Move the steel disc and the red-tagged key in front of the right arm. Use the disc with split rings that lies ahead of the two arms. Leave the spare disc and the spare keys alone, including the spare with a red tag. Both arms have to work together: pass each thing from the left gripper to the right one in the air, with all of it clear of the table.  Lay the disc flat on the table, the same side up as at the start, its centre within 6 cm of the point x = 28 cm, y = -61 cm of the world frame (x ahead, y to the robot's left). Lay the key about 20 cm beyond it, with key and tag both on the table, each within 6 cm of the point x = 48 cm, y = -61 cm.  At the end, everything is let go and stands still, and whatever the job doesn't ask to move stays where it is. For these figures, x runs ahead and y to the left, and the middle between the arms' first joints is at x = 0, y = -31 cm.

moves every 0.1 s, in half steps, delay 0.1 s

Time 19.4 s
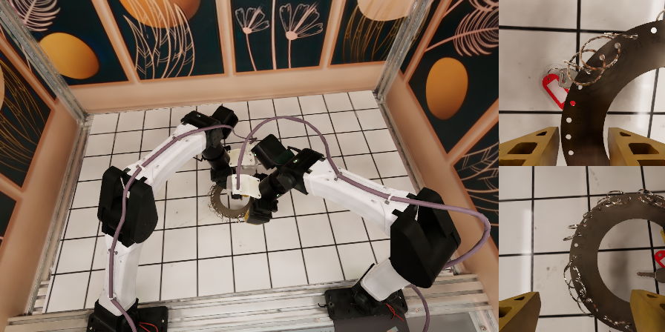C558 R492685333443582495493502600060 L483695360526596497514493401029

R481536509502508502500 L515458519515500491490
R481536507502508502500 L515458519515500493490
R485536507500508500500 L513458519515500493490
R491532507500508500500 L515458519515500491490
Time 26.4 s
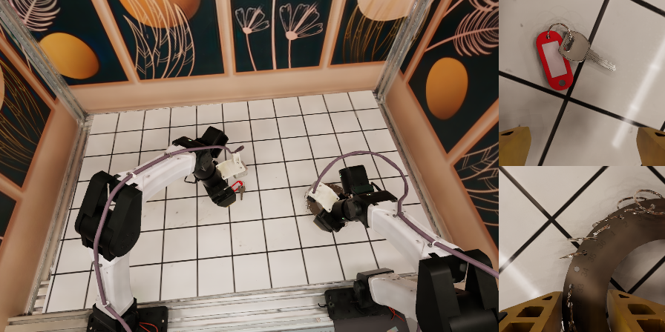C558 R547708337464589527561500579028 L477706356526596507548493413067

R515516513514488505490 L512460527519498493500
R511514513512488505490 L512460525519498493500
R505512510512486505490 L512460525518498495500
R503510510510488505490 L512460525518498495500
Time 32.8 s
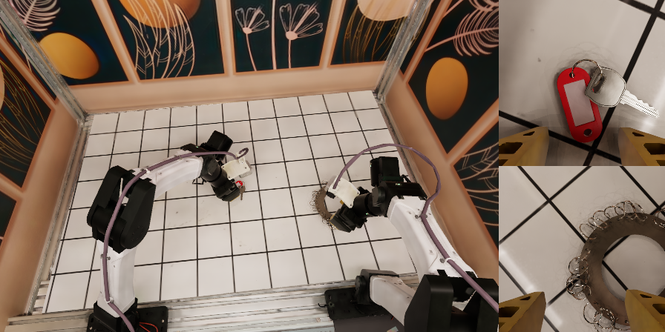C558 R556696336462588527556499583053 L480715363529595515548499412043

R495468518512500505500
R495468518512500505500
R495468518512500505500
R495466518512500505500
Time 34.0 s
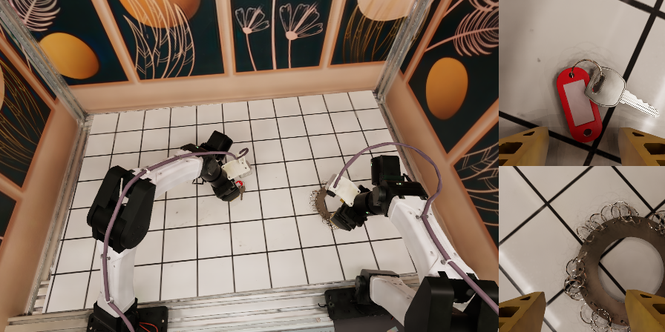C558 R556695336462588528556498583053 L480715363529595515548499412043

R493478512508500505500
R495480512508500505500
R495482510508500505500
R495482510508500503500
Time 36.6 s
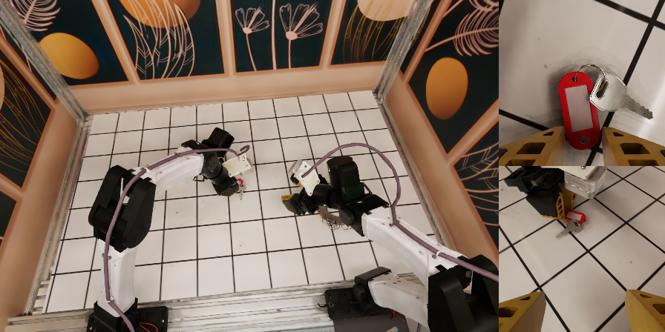C558 R520687348430555545554501584053 L481712364528595514548499412021

R448456544524508530500 L494390494502502496490
R446454546526510530500 L493384491502504496490
R453464537522508526500 L492400493
R455464535520508526500 L488390493503506492490
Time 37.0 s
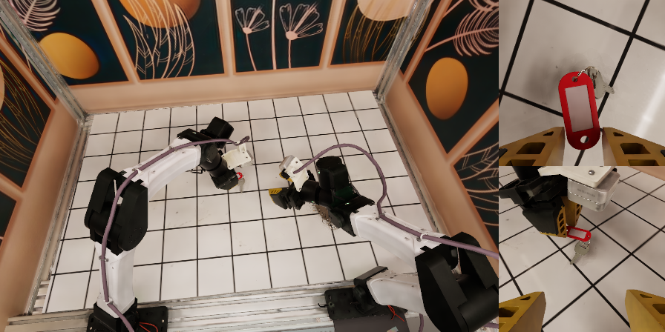C558 R512684352424544548554502584053 L481702365528595514547500412021

R457458535522508528500 L485384493503510490490
R455460535522508526500 L485382493503512488490
R460460531520508524500 L482380495503512486490
R468458528520508524500 L483388491503512486490
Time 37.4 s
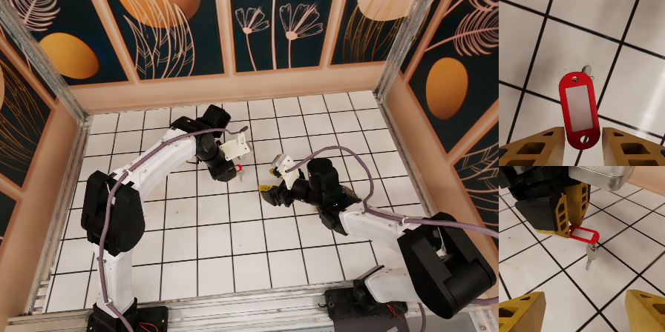C558 R505683355421537549554502584053 L480691366530594515543501410021

R472458526518508521500 L485398487501512488490
R476460524519508519500 L487408483501510488490
R480462523517508517500 L489420483501508490490
R482464521515508517500 L489430483501506490490
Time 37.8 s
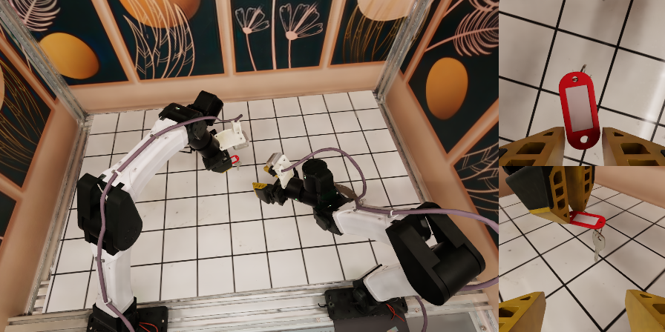C558 R502682356420531551554502584053 L479682367533593514538501408021

R485464519515506517500 L491434485501506490490
R485466519513506515500 L491436487501506490490
R485466519513506515500 L491436489501504490490
R483466517513506515500 L491440489501504490490
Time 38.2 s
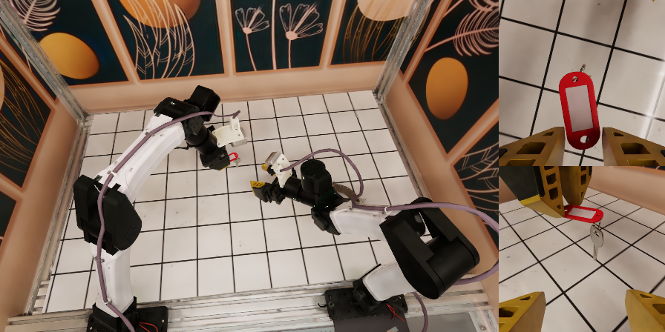C558 R500682357419528552554502584053 L478678367534593514536501407021

R483464519513506515500 L493444489501504490490
R487464517513506515500 L493454487499502492490
R489462517513506513500 L495460490499502492490
R491462517513506513500 L495466490499502492490
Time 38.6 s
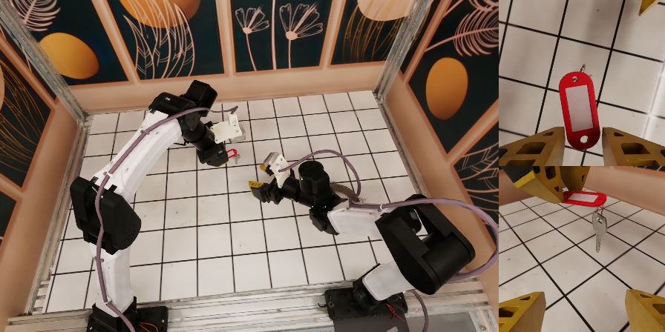C558 R499682357419526552554502584053 L478674367536592514535501406021

R491464515511506513500 L495470490499500492490
R491466515511506513500 L495470492499500492490
R491466515511506511500 L495470492499500492490
R491468515511506511500 L495470492498500494490
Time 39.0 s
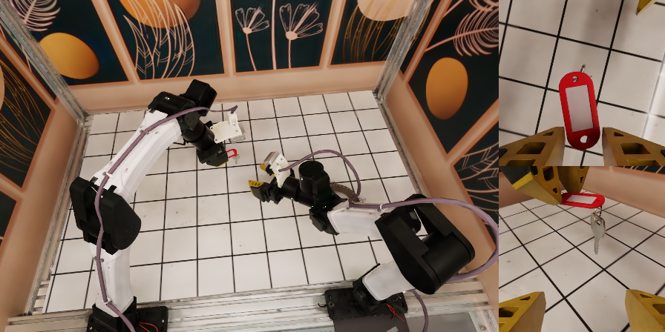C558 R499681358419526552554502584053 L478674366536592514534501406021

R491468515511506511500 L495470492498500494490
R493468515511506511500 L497470492499500492490
R491468515511504511500 L497472492499500492490
R491468515511504511500 L496472494499500492490
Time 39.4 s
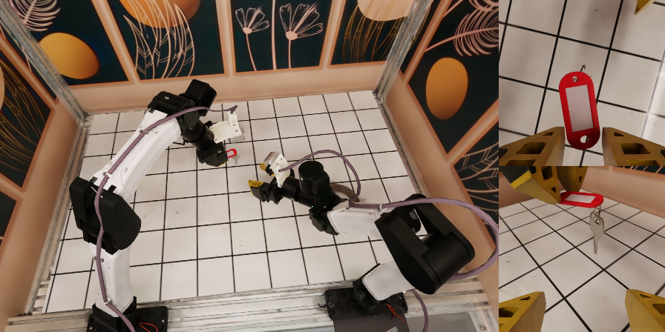C558 R499682358419526552555502584053 L478673366536592514534501406021

R491468513511504511500 L497472492498500494490
R493466515511506511500 L497472492498500494490
R493466515511506511500 L496472494500500494490
R491466513511504511500 L496472494500500494490
R491466513511504511500 L496472494501500492490
R491466513511504511500 L495474492498500494490
R491466515511504511500 L495474492498500494490
R493466513511504511500 L495474492498500494490
R493468513511504511500 L497474492498500494490
R493468513511504511500 L495474492498500494490
R493470513509504509500 L497472492498500494490
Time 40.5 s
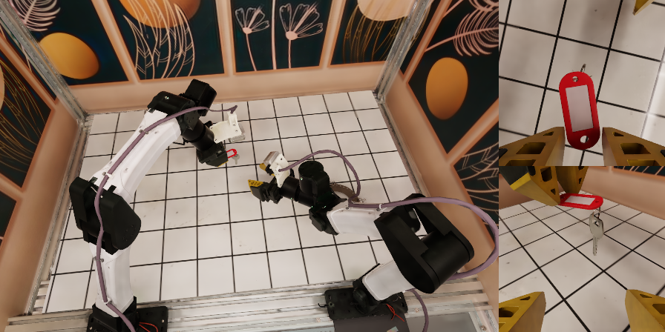C558 R499681358419525552555502584053 L478673366536592514534500406021

R493472512509504509500 L496474494498500494490
R493472512509504509500 L496472494498500494490
R493472512509504509500 L496474494501500492490
R493472512509504509500 L496474494498500494490
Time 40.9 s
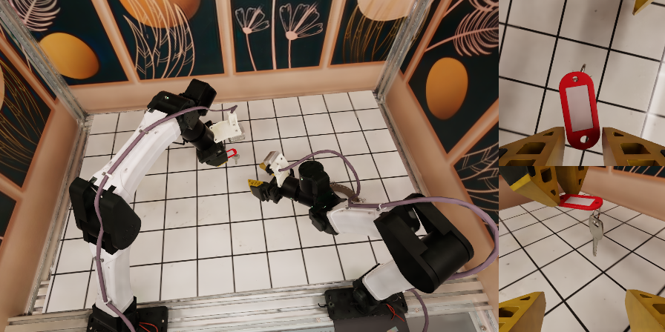C558 R499681358418524553555502584053 L478673366536592514534501406021

R493472512509504509500 L497476492498500494490
R493472512509504509500 L495476492498500494490
R495474512507504509500 L496476494498500494490
R497480510506504506500 L495476492498500494490
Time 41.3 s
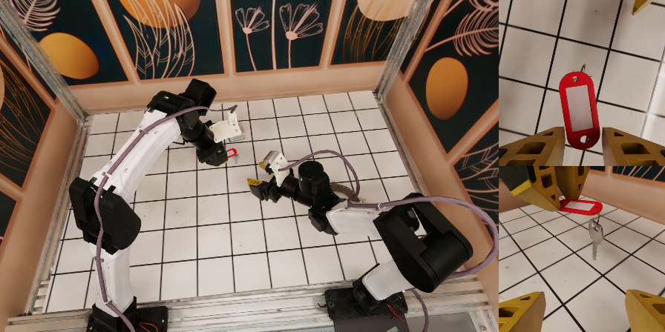C558 R498680358419522554555501583053 L478673366536592514534501406021

R500488506504502504500 L495476492498500494490
R500494504 L495476492498500494490
R500496502 L495476492498500494490
L495476492498500494490
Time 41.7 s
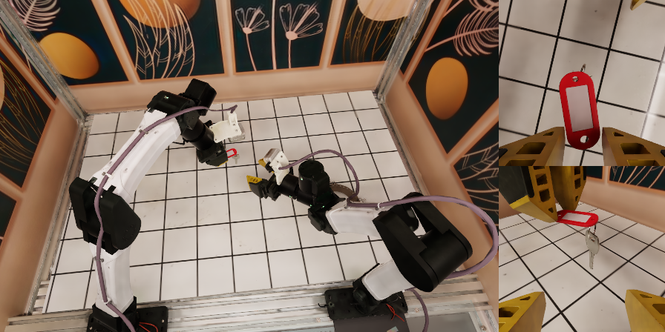C558 R498678359419520555556501583053 L478673366536592514534501406021

L496478494498500494490
L498478494
L500480496
L502484496
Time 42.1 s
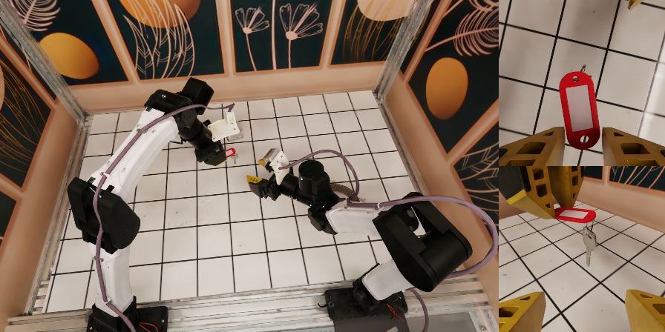C558 R498678359419519555556501583053 L477672366538592512534499406021

L502484498
L502484498
L502484498
L500484498
L500484498
R487502511 L500484498
R476504522 L500484498
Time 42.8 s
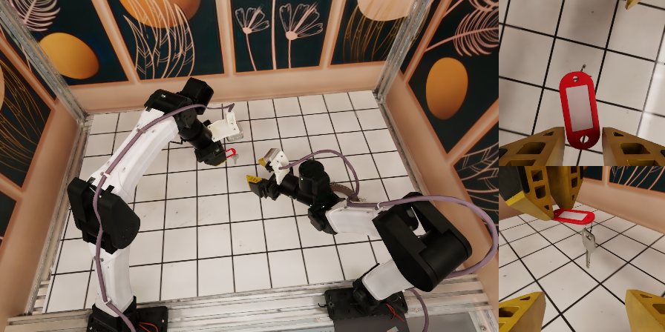C558 R498678360419519555556501583053 L477672366538592512534498406021

R459506537 L500484498
R453506538 L502484498
R460504531 L500484500
R466504523 L500486500
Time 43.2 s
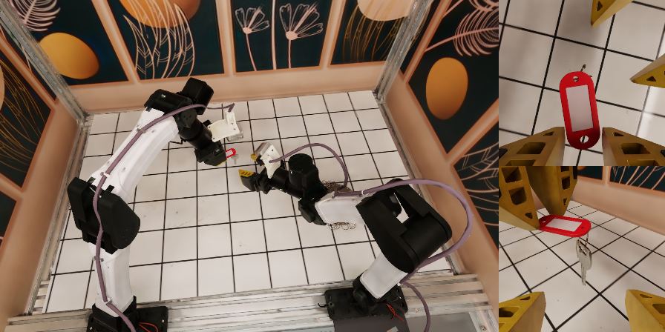C558 R492679365418519554556501583053 L477672365538592512534498406021

R470504520 L500486500
R472506520 L500488500
R477506516 L500488500
R483506513 L500486500
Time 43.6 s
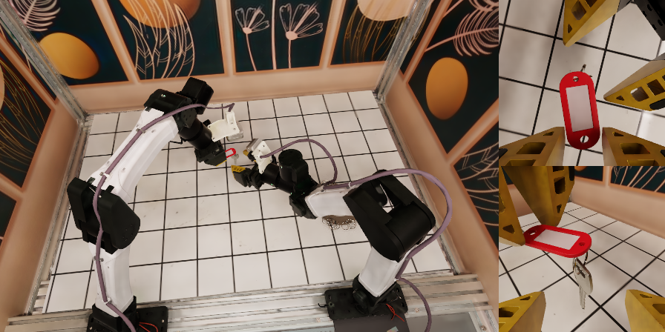C558 R487680369418519555556501583053 L477672365538592512534498406021

R483504509 L500486500
R483504509 L500488500
R483504507 L500490498
R483506509 L500490498
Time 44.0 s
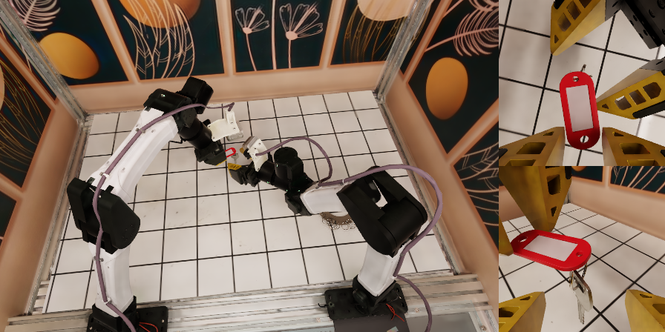C558 R484680371419519555556501583053 L477671366538592512534498406021

R487508507 L500490498
R492508503 L500490498
R496506500 L500490498
R496504498 L500490498
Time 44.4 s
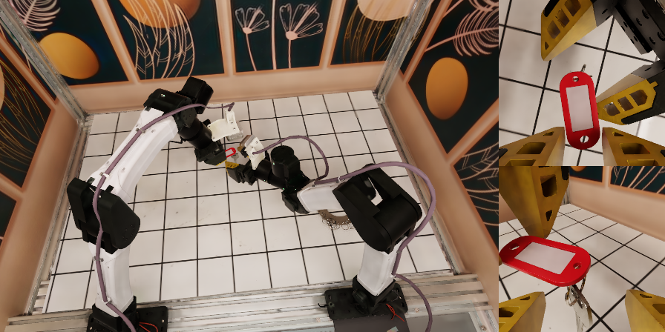C558 R483680372419519555556501583053 L477671366538592512534498406021

R496504498 L500490498
R496504498 L500492498
R496504498 L500494498
R496504498
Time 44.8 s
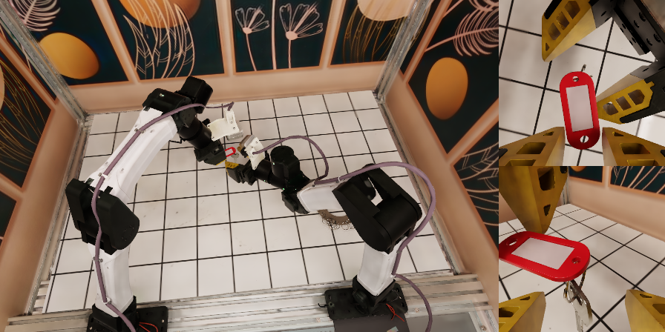C558 R483680372419519555556501583053 L477670365539591513534499406021

R498504498
R500504500
R500504500
R500504500
R500504500
R500504500
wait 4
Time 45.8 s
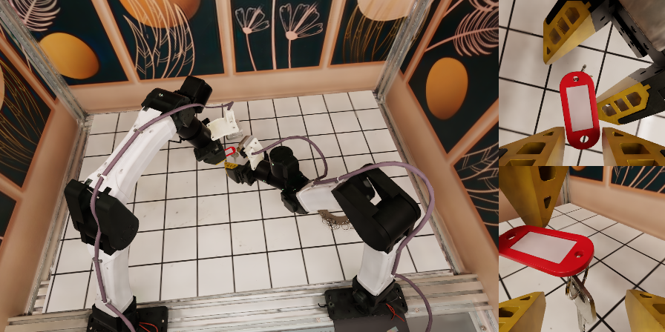C558 R482681372419519555556501583053 L477670365539591513534499406021

hold
R500502500500500500460
R500502500500500500460
R502502500500500500465
R502500500500500500485
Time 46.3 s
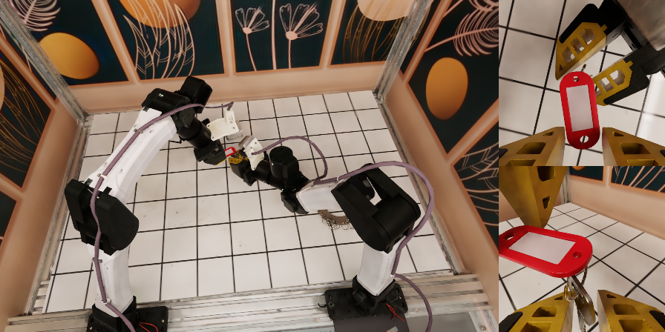C558 R482681372419519555556501583009 L477670365539591513534499406021

hold
hold
hold
hold
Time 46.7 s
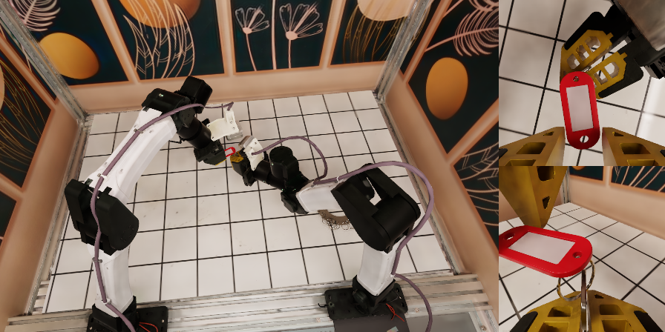C558 R482681372419519555556501583001 L477670365539591513534499406021

L500500500500500500520
L500500500500500500520
L500500500500500500517
hold
hold
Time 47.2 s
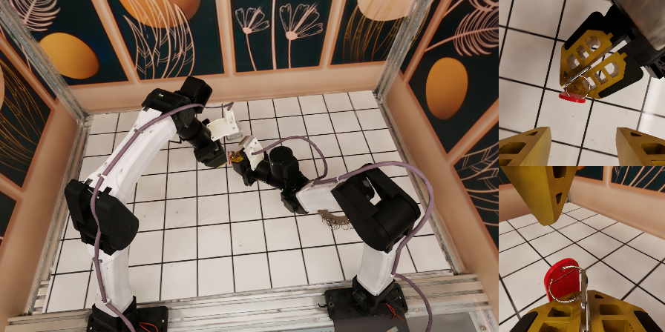C558 R482681372419519555556501583001 L477670365539591513534499406039

hold
L490476497
L480454494
R520502506499498492500 L464430493502496498520
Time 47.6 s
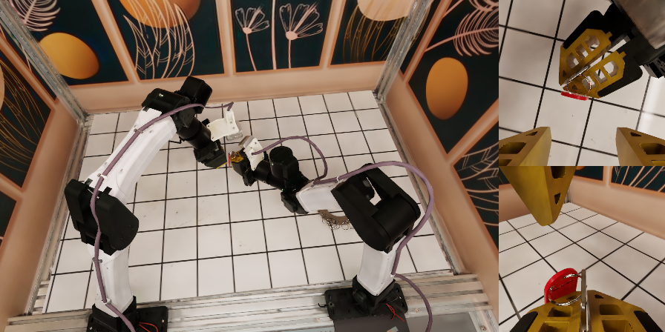C558 R482681372419519555556501583001 L477670365539591513534499406039

R539506511499498486500 L452420492504494496520
R547508512497496482500 L449434486502492496510
R563504513498492474500 L449456480505486492500
R571500510498486468500 L452474478511482487500
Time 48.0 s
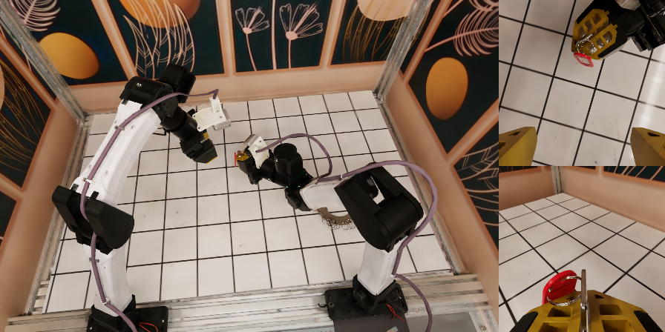C558 R486684375421524556558501582001 L471660365539591515538499408059

R568498507501484466500 L457488483513480485500
R567504509499482460500 L460494505521472482500
R568518507496478454500 L460498521526466478500
R548516498495480463500 L474500528523472482500
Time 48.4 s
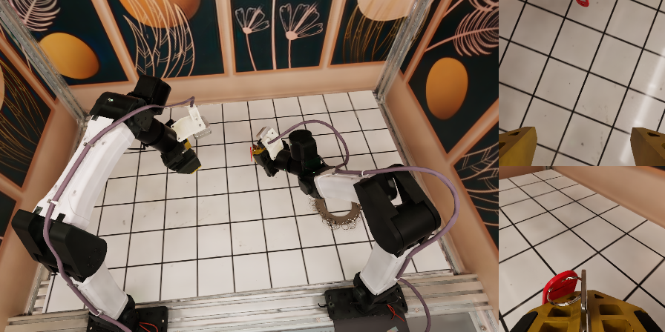C558 R499685381425538555556492582001 L460659355541589520549497413059

R550522496493480459500 L471492532526470478500
R551528492489478455500 L467492532530466476500
R560528503490476449500 L454500523528462474500
R570536507488478447500 L450492524530460474500
